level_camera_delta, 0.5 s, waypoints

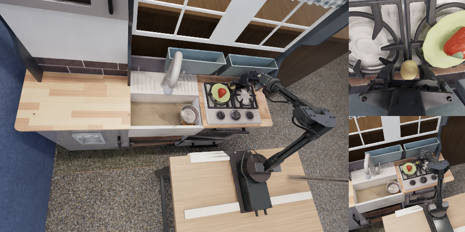R 473 654 433, -11 95 29, -99 -11 -2, 48. Camera 700, 23 91 34, 97 -25 0

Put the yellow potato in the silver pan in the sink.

R497519504500498500499
